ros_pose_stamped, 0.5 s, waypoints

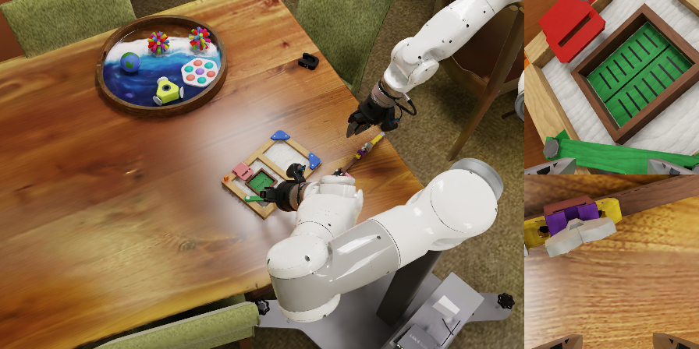R 354 -69 69, 20 31 -93, 20 92 35, 31. L 388 243 60, 67 2 -75, -49 -74 -46, 32. Camera -33 693 1204, 36 -36 -86, -71 -70 0
right_pose: {position: {x: 0.3541, y: -0.0691, z: 0.0693}, orientation: {x: 0.116, y: 0.975, z: 0.167, w: 0.084}}
right_gripper: {position: 0.0311}
left_pose: {position: {x: 0.3876, y: 0.2426, z: 0.0600}, orientation: {x: -0.873, y: 0.332, z: -0.330, w: 0.136}}
left_gripper: {position: 0.0318}

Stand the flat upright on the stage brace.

right_pose: {position: {x: 0.3406, y: -0.0987, z: 0.0708}, orientation: {x: -0.154, y: 0.980, z: 0.050, w: 0.112}}
right_gripper: {position: 0.0317}
left_pose: {position: {x: 0.3783, y: 0.1965, z: 0.0524}, orientation: {x: -0.890, y: 0.131, z: -0.431, w: 0.073}}
left_gripper: {position: 0.0322}
